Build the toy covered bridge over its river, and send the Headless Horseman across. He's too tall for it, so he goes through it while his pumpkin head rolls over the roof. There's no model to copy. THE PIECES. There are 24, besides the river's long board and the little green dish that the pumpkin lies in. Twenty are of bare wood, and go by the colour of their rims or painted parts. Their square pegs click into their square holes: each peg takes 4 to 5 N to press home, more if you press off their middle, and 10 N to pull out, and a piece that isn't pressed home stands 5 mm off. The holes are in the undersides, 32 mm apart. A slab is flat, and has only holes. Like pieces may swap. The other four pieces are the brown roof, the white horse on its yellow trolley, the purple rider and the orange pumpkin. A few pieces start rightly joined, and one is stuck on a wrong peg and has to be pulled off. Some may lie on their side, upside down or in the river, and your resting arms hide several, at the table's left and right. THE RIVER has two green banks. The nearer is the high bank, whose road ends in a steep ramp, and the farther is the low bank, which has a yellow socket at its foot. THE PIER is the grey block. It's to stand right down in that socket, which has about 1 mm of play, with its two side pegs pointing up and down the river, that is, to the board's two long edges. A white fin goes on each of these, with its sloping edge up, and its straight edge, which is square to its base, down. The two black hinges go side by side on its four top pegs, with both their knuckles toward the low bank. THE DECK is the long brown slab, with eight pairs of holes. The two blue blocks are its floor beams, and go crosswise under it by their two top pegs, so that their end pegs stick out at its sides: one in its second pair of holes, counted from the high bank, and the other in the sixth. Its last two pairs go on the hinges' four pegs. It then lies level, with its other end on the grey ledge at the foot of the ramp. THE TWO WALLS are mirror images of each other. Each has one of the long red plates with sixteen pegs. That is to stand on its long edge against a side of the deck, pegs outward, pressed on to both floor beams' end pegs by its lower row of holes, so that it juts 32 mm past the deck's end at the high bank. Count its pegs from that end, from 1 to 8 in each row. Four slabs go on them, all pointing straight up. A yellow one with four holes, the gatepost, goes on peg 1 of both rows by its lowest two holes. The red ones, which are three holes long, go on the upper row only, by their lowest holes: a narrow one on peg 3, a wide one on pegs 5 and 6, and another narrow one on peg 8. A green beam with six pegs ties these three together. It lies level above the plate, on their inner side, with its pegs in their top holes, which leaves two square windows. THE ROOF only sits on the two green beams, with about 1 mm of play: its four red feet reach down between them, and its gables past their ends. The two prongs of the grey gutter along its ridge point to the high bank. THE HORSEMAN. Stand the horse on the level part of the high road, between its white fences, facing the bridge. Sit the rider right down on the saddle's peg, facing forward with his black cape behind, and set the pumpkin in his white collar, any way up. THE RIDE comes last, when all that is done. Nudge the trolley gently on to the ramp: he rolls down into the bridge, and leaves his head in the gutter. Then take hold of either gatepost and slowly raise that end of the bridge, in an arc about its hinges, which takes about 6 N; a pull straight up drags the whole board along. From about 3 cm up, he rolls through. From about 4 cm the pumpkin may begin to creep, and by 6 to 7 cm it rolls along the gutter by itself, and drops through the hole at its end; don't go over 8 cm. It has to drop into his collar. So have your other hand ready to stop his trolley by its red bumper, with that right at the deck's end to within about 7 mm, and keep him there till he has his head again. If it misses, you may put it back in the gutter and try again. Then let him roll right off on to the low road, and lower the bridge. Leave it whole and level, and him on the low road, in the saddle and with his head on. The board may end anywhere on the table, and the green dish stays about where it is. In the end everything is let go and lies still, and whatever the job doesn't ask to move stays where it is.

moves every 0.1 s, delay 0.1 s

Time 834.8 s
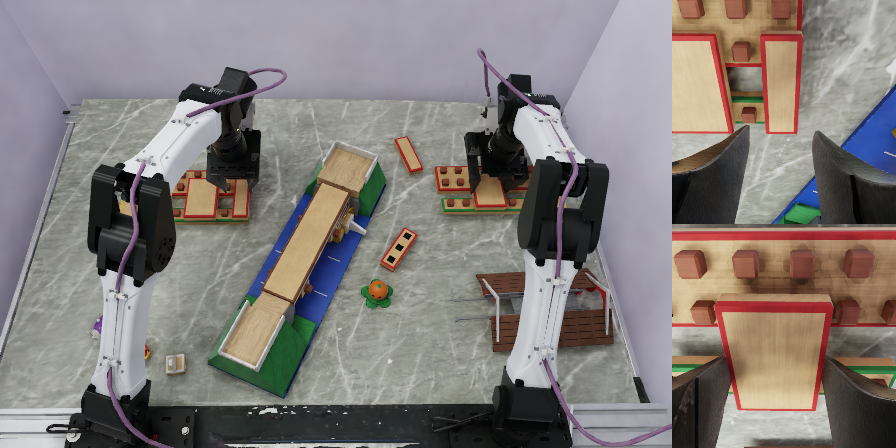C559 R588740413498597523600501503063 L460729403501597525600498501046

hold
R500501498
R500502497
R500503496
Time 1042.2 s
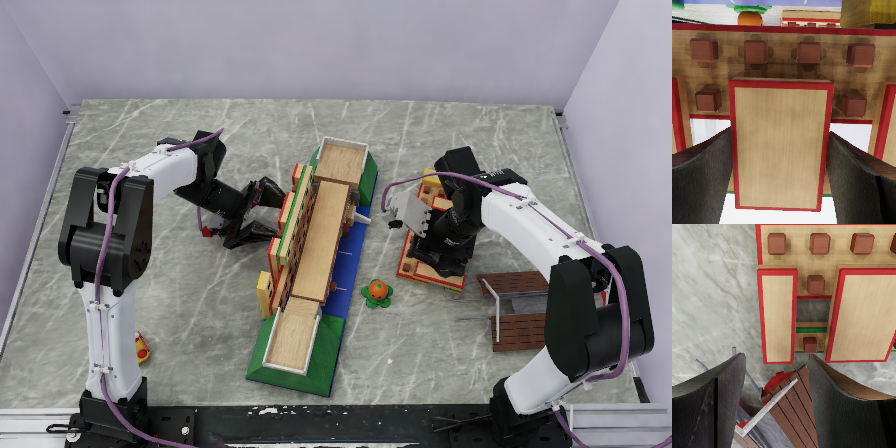C559 R557729362476597510529497596046 L489721375583553483521499598064

L496501501
L496501500
L496501500
L496501500
L497501500
L497501500
L497501501
L498501501
L498501501
L499502500
L499501500
hold
L500501500
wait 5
R500499500498508502540
R501499500495516503540
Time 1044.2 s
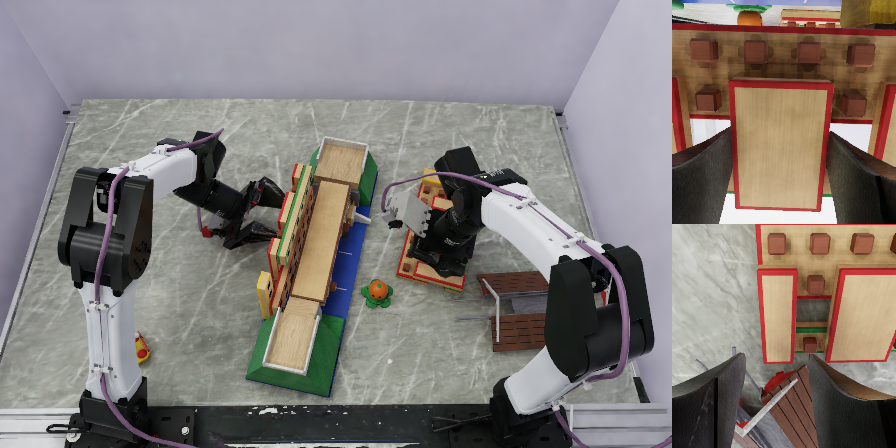C559 R557729362476597510530497596057 L489721375583553483521499598064

R501499503493523504529
R501498505492528505500
R500498506492529505500
R499498505491530506500
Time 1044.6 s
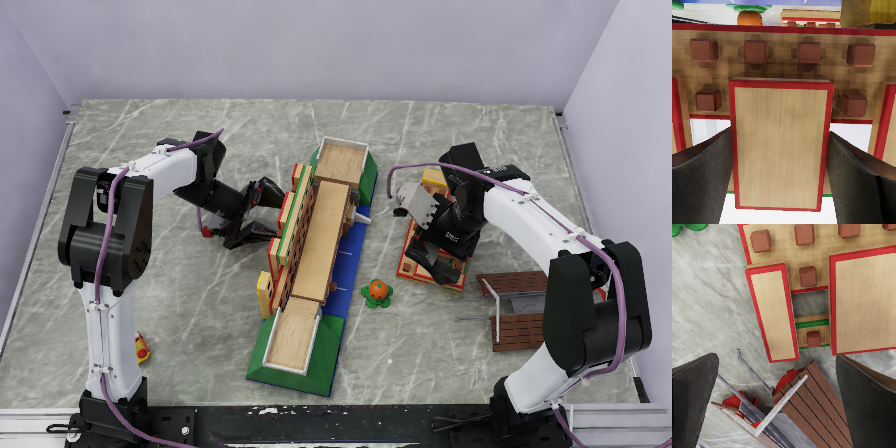C559 R559729363476597511550503587086 L489721375583553483521499598064

R499498505491529506500
R499498506491529506500
R499498506491529506500
R499498505491529506500
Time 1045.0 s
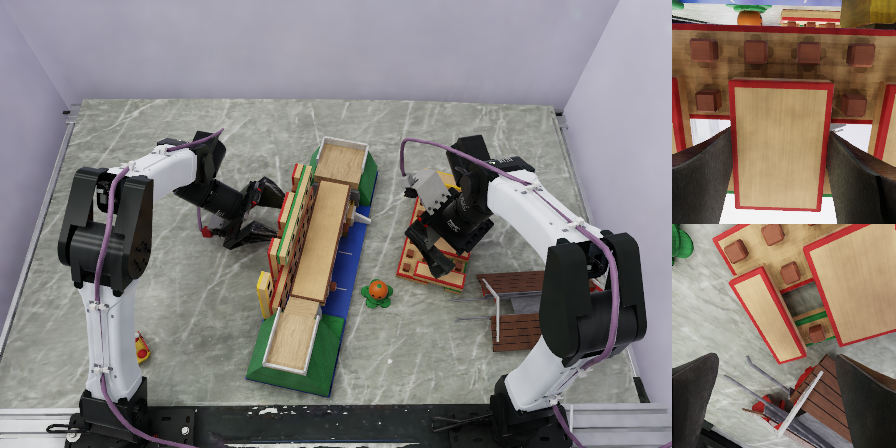C559 R560729365476596511571510570086 L489721375583553483521499598064

R499498506491529506500
R499498506490530506500
R499498506490530506500
R499498506490529506500
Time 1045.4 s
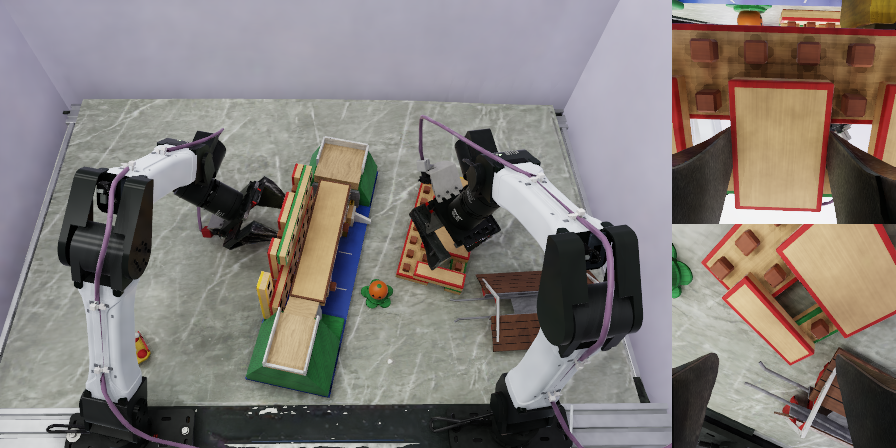C559 R560729368475596510587518547086 L489721375583553483521499598064

R499498505491529506500
R499498506491529505500
R499498506491529505500
R499498507491529505500
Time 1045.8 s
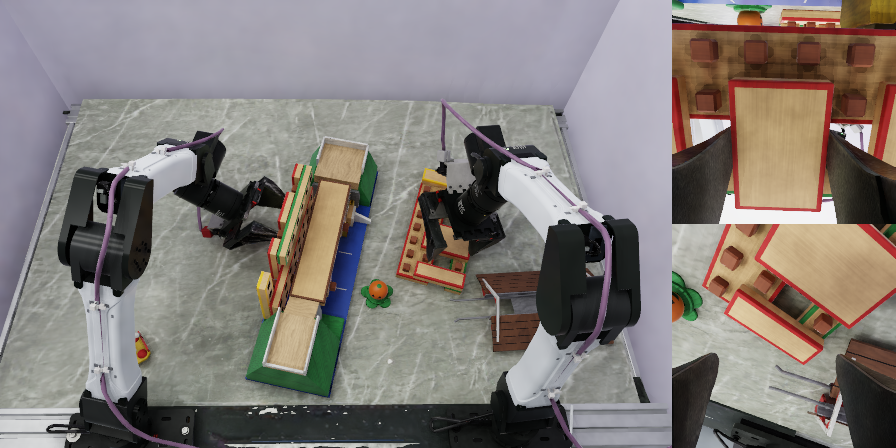C559 R561729369474596510595523521086 L489721375583553483521499598064

R500499507491529506500
R500499507491530506500
R500499507490530506500
R500498508491529506500
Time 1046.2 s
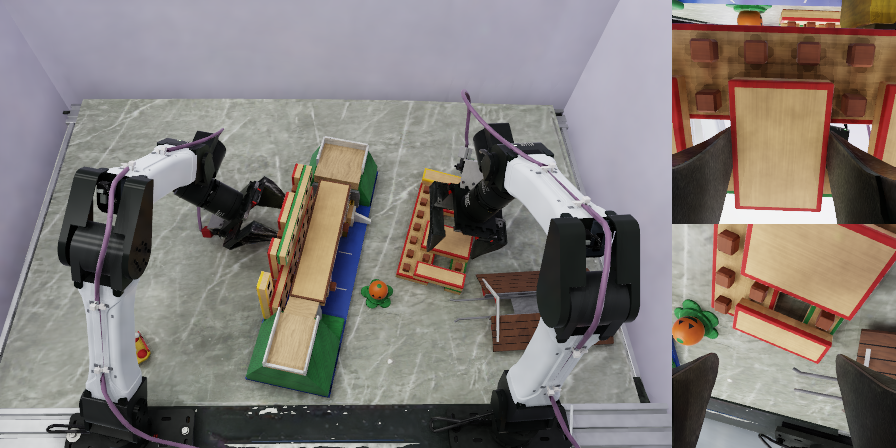C559 R562729371473596510596528492086 L489721375583553483521499598064

R500498508491529506500
R500498508491529505500
R500498508490529505500
R500499508490529505500
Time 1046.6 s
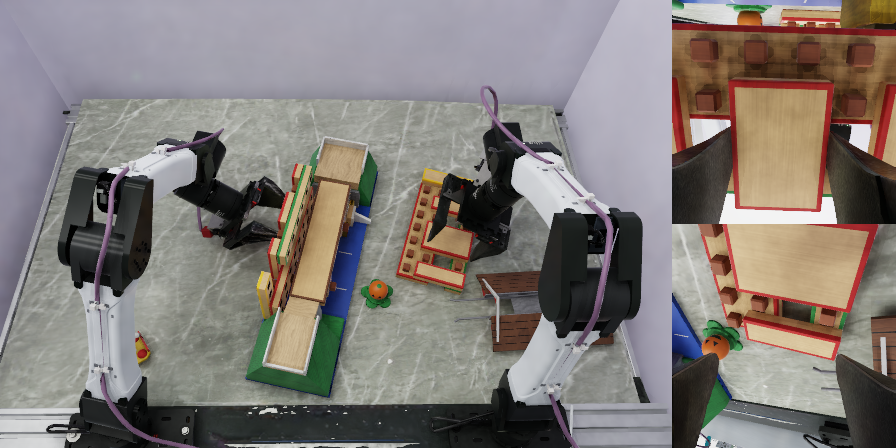C559 R563729373473596511589529465086 L489721375583553483521499598064

R501499508490529506500
R501499507490530506500
R501499507490530505500
R501499507490529505500
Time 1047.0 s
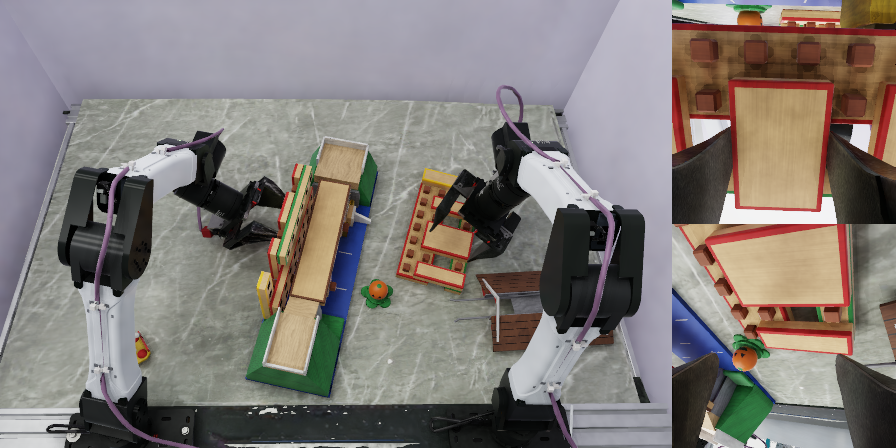C559 R564729375472595511575529441086 L489721375583553483521499598064

R501501507490529505500
R502501507490529505500
R502502507490530506500
R502503506490530506500
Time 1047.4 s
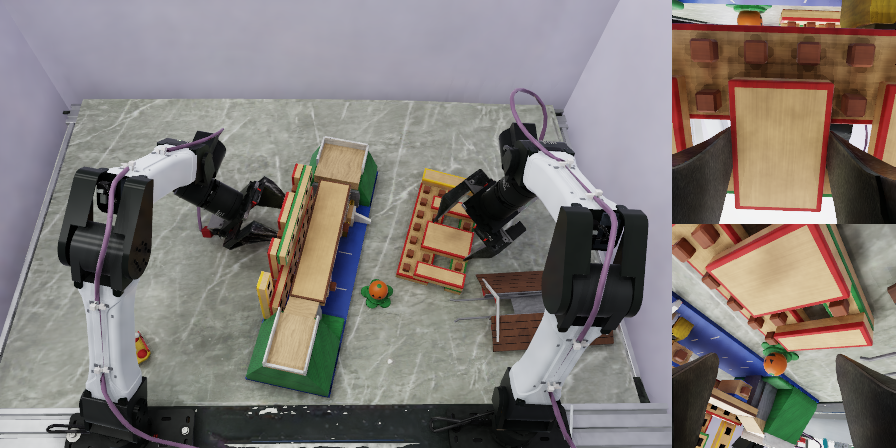C559 R565729376471595512556526421086 L489721375583553483521499598064

R501504506489530506500
R501506505489529505500
R501507504489529505500
R502509504489529506500
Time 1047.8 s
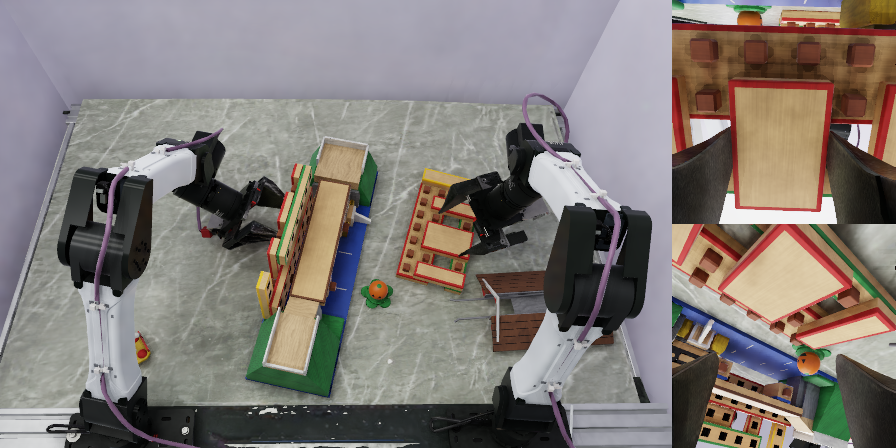C559 R566728379471595512532522408086 L488721375583553483520500598064

R503510504488530506500
R503510504489530506500
R502510505489530506500
R502510504489530506500
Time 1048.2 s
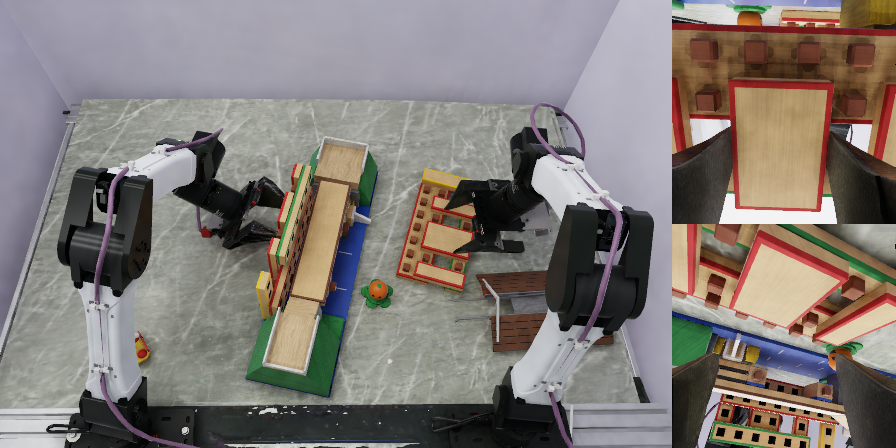C559 R567730380470595512505514401086 L488721375583553483520500598064

R503509506490529506500
R503509507491528505500
R502511504492522504500
R500513501494515503500
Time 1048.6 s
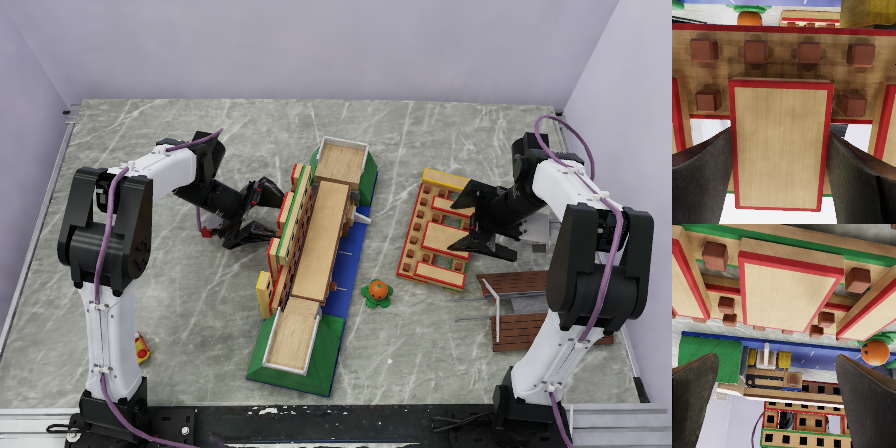C559 R568731381469594513480507402086 L488721375583553483520500598064

R499514499495509503500
R498515497495506502500
R498516497496505502500
R497516496496504502500
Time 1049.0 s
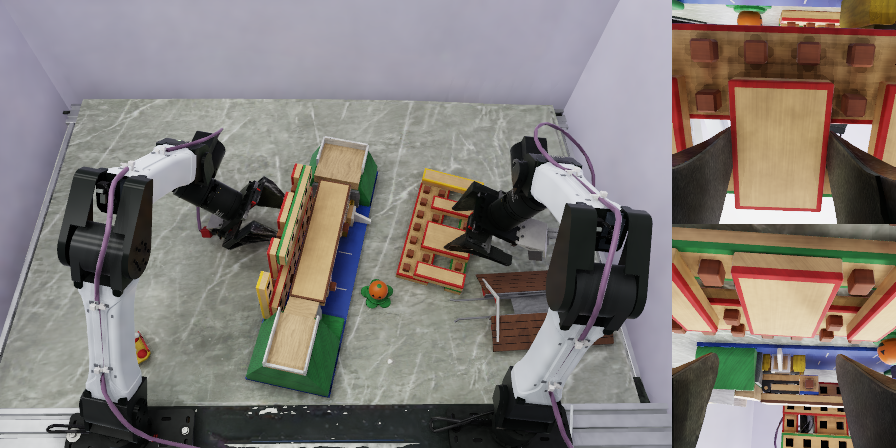C559 R568733382469594513473504404086 L488721375583553483520500598064

R497513496496503501500
R498510497497502501500
R498508497497501501500
R498507497497501501500
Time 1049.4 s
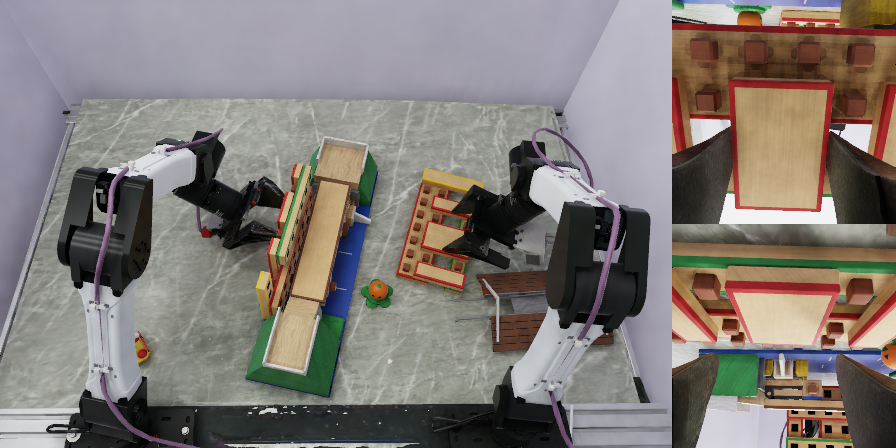C559 R568735382469594513471504404086 L488721375583553483520500598064

R497507496497501501500
R498507496497500501500
R498506496
R499504497
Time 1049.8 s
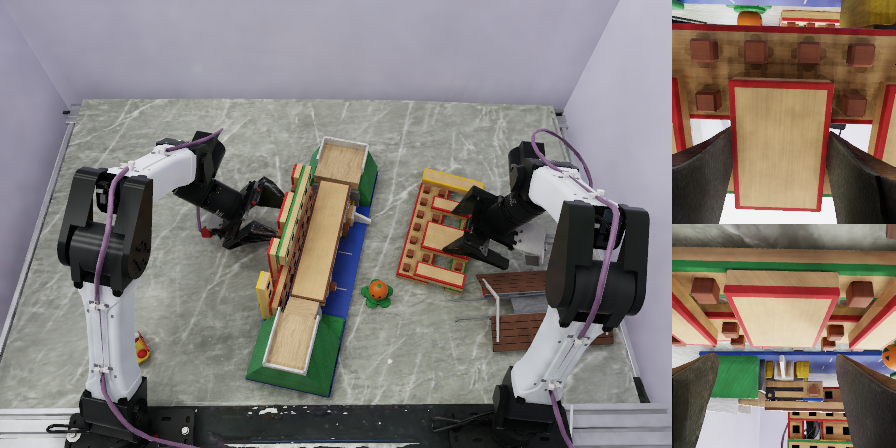C559 R567736381469594511471502404086 L488721375583553483520500598064

R498502497
R499501498
hold
hold
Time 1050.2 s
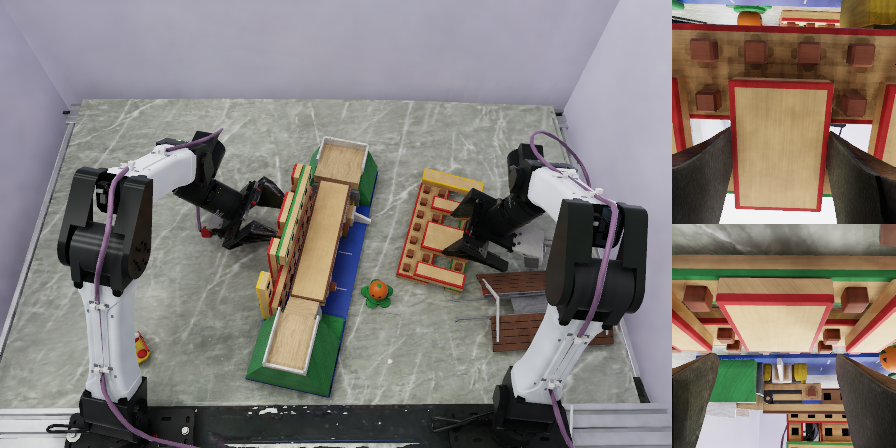C559 R567737381468594510471501404086 L488721375583554483520500598064

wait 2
R499505501
R498510501
R498513502
R498511502
R497509503
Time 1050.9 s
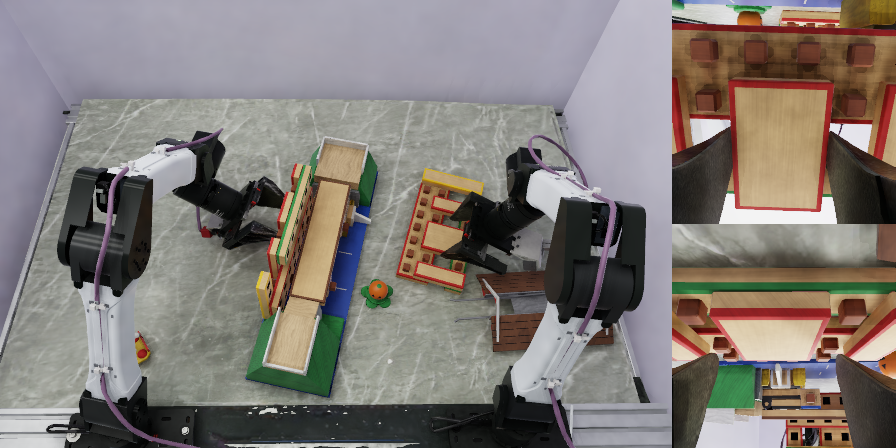C559 R567740380468594509470500404086 L488721375583554483520500598064

R497508504
R496509503
R496511503
R496510503
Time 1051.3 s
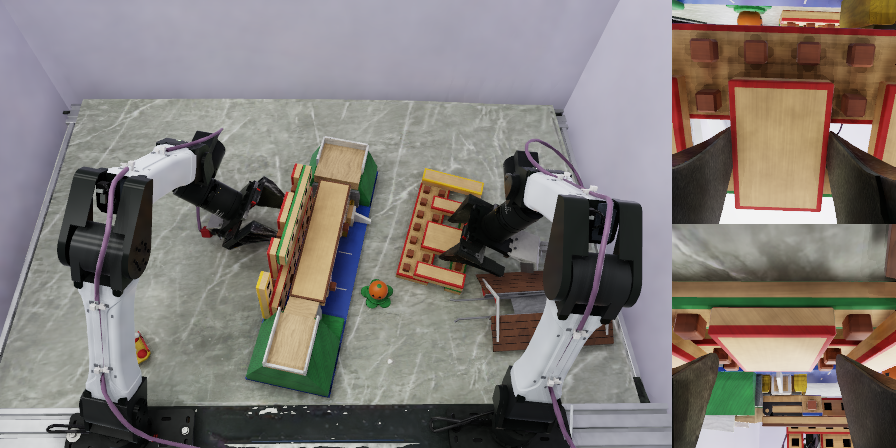C559 R567743380468594510470500404086 L488721375583554483520500598064

R497507503
R498504503
R498502502
R498501502
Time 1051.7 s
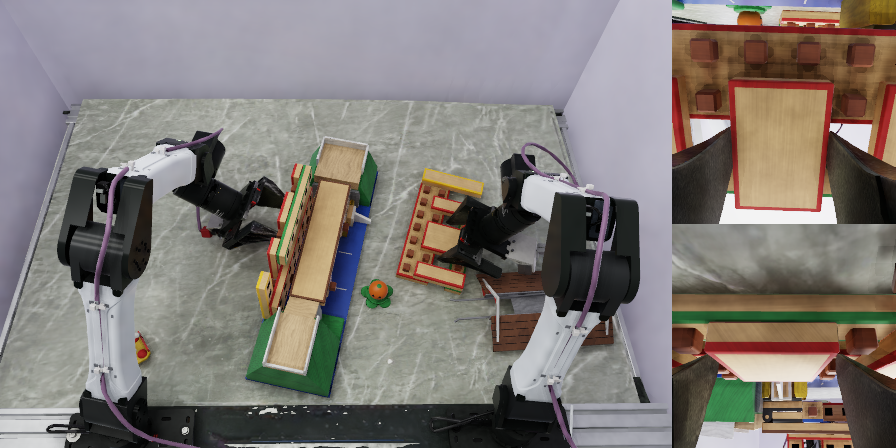C559 R566744381468594510470501404086 L488721375583554483520500598064

R498502501
R498501501
R498501501
hold
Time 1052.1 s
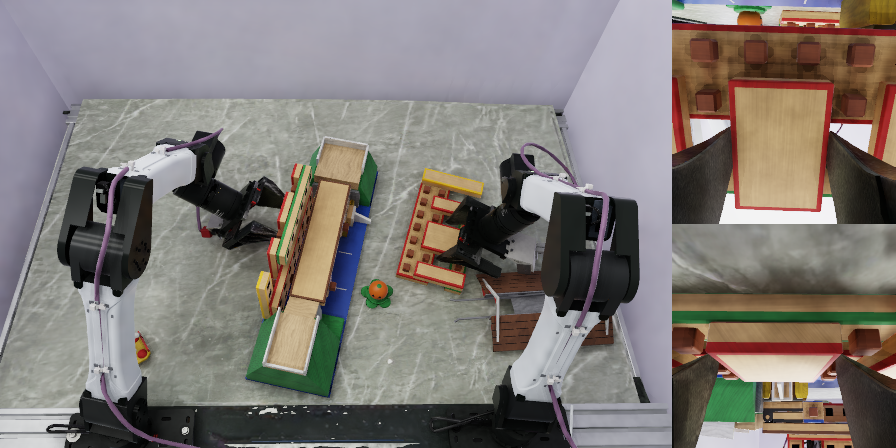C559 R566744381468594510471501404086 L488721375583554483520500598064

hold
hold
hold
R501500500500501500460
R501500500500500500460
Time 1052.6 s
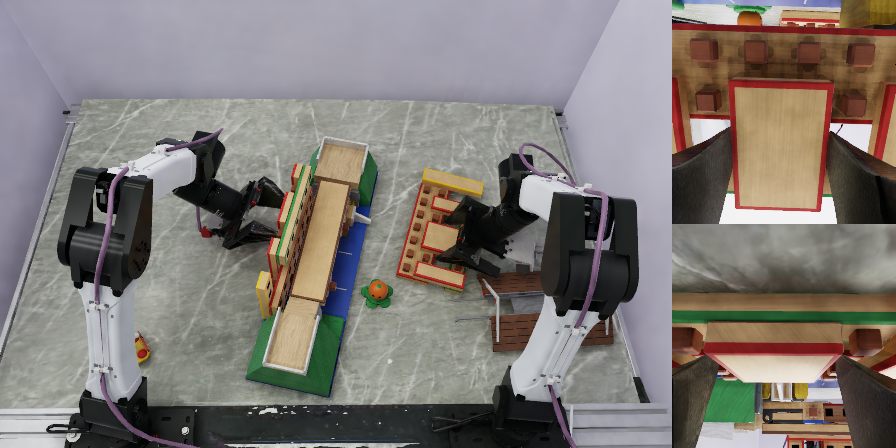C559 R566744381468594510471501404075 L488721375583554483520500598064

R501500500500500500460
R501500500500500500460
R501500500500500500460
R501500500500500500460
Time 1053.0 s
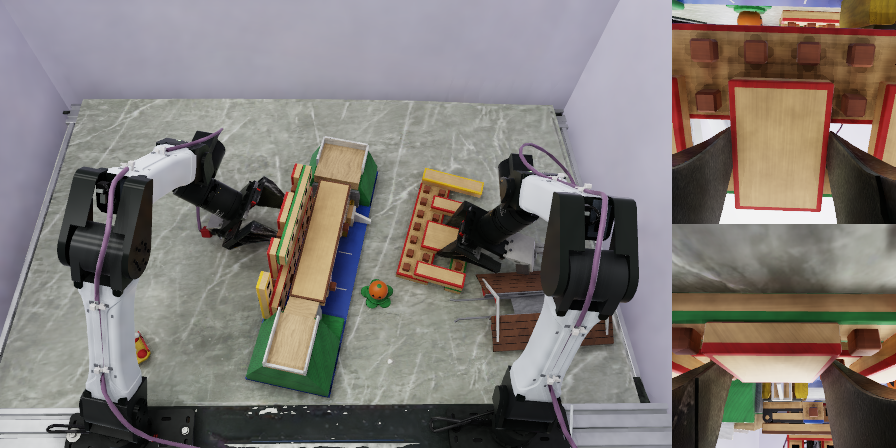C559 R566744381468594510470501404063 L488721375583554483520500598064

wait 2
R501495500
R500490500
R500484500
R500478501
R501474501
R500471501
R500473502
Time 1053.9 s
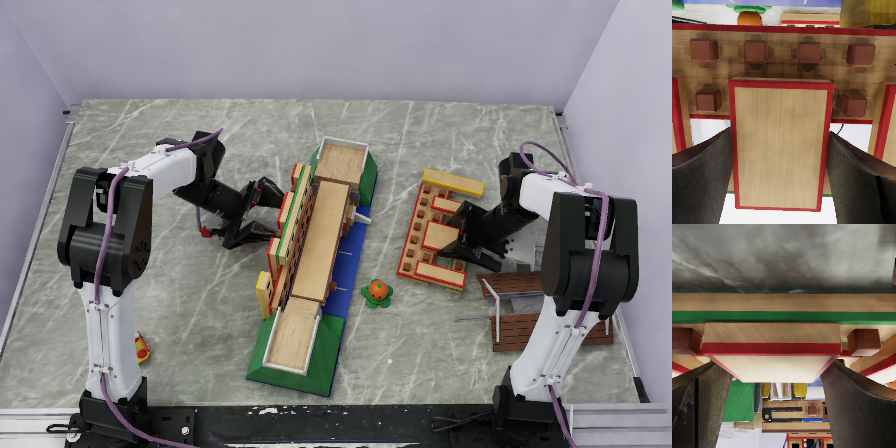C559 R566743381468594508470498404063 L488721375583554483520500598064

R500474504504500500490
R500476506505500500490
R500477508505500500490
R500478508506500500490
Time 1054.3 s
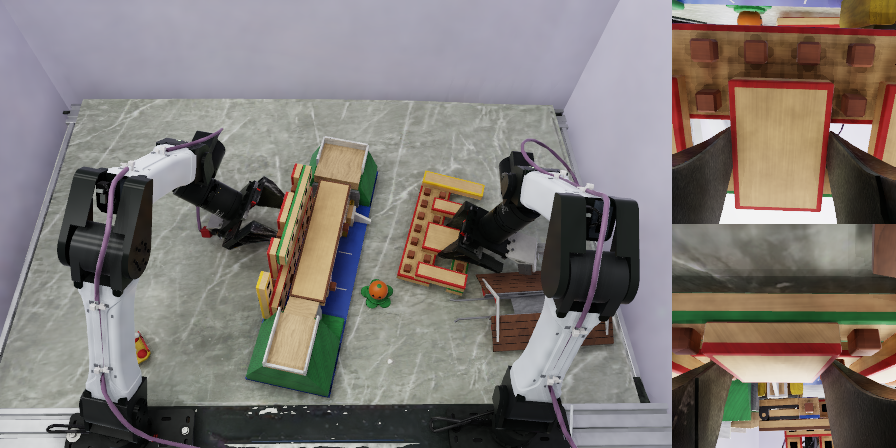C559 R566742379468595506471496405063 L488721375583554483520500598064

R500478509506500500490
R500479509506500500490
R500484509505500500490
R500492506503500500490
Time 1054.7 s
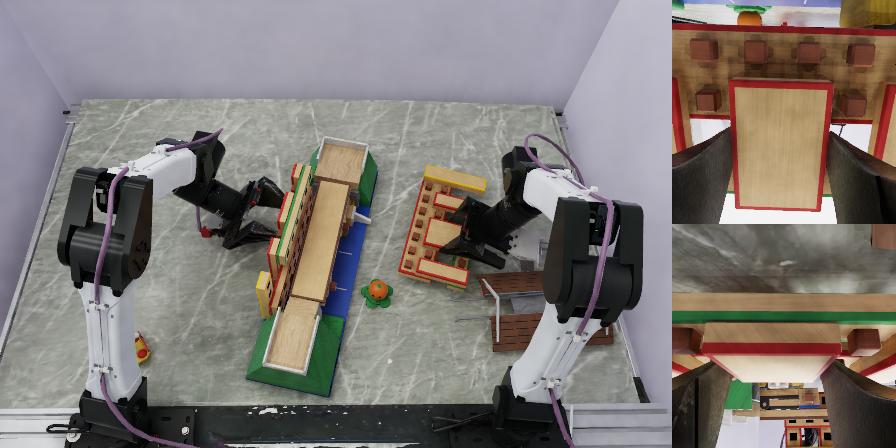C559 R566737381468594510471500404063 L488721375583554483520500598064

hold
R499503500
R500503500
R500503500
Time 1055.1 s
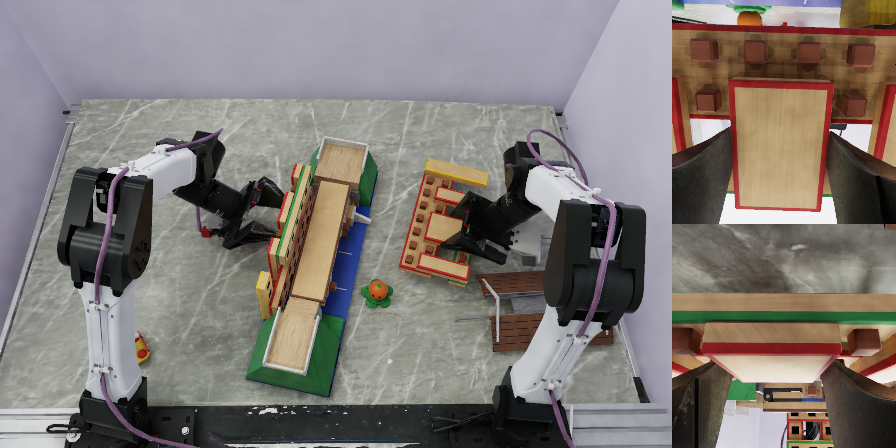C559 R566736381469594511470501404063 L488721375583554483520500598064

R500503500
R499503500
R499503500
R500503500
R500503500
R500503500
R500503500
R500503500
R500503499
R499503499
R499503498
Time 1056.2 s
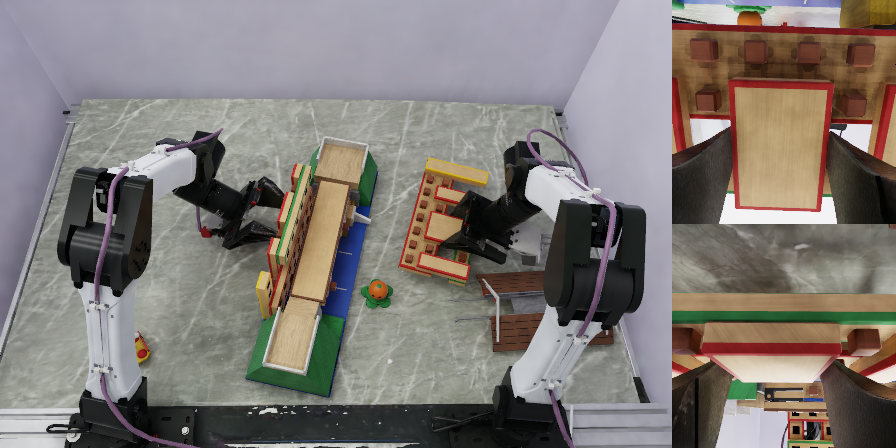C559 R566736382469594511470501404063 L488721375583554483520500598064

R499502498
R500501498
R500501498
R500501498
R497488494501495502490
R494475490502489502490
R491460490507482503490
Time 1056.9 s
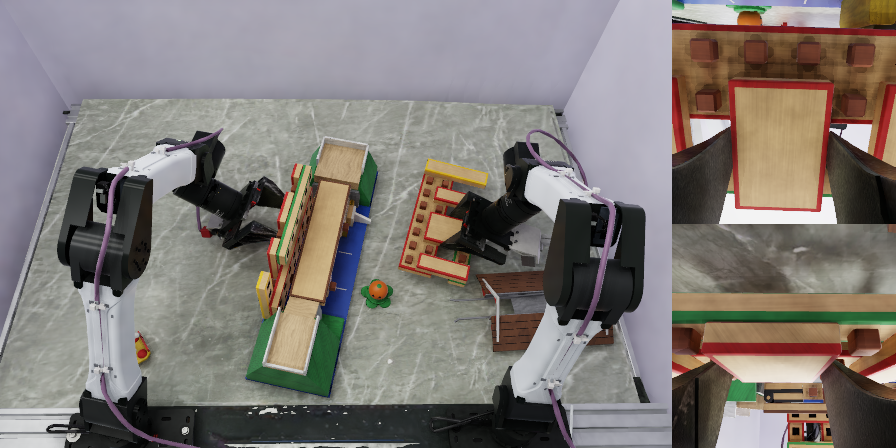C559 R566737381468594510472501404063 L488721375583554483520500598064

R487446493512477504490
R486436498518474505490
R485433501521473505490
R485439499521473505490
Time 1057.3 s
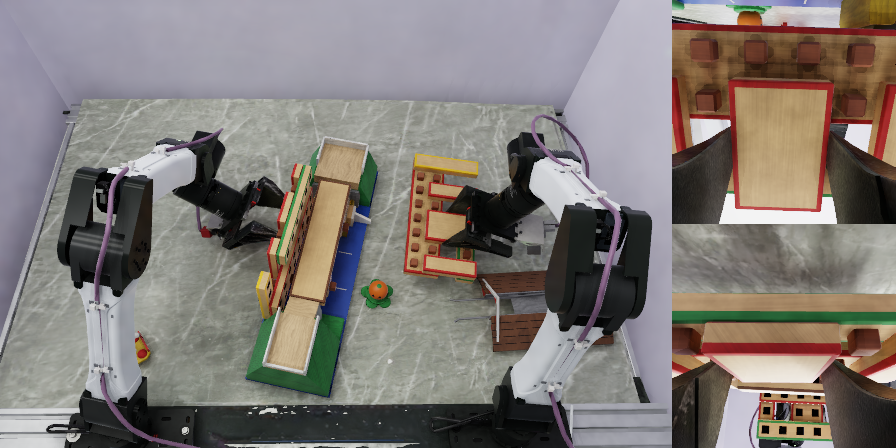C559 R564725380464593512491510401063 L488721375583554483520500598064

R485445497520473504490
R484451495520473504490
R484453496521472504490
R483455496523472504490
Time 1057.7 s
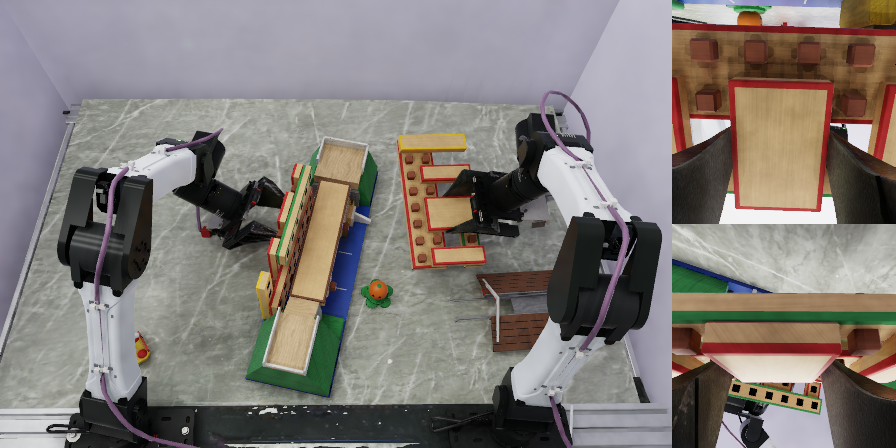C559 R561716380459590517513524404063 L488721375583554483520500598064

R482456497524472504490
R482458497524473504490
R481459498525473504490
R482462499525473504490
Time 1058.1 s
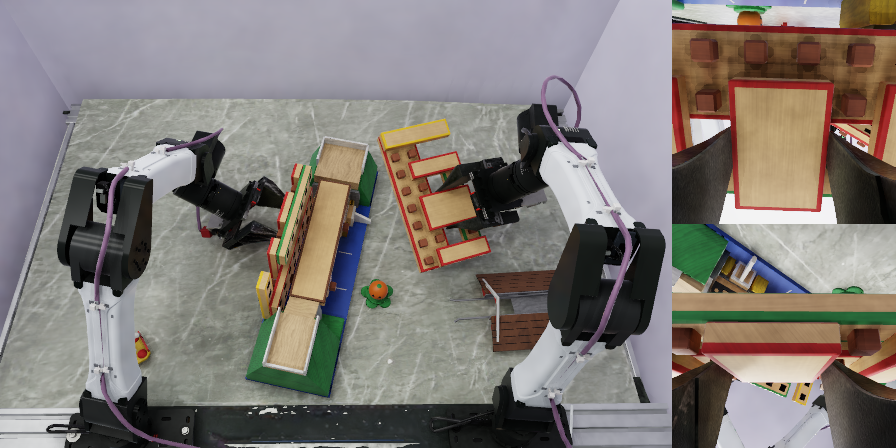C559 R558710380453586521533539414063 L488721375583554483520500598064

R482463499526473504490
R482465500527473504490
R482466501529473504490
R482467502530474504490
